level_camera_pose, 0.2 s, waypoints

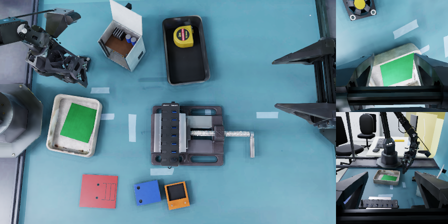R 184 484 155, -100 -3 0, 0 -3 100, 70. L -271 733 250, 26 94 -21, 89 -32 -33, 59. Camera 806, -3 98 22, 100 3 0
R546621289400497500500497600070 L432683313526594479589468467059

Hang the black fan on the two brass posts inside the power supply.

L431685316532592479595469506060
